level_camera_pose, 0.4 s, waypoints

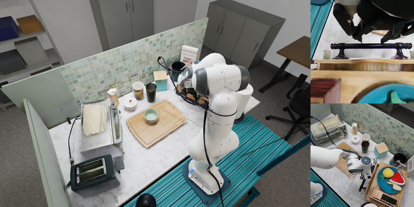R 277 1020 889, 1 100 0, -77 1 63, 78. Camera 1100, 0 76 65, 100 0 0
R569755472501600500423501563078

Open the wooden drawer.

R573755479500600500422500563078
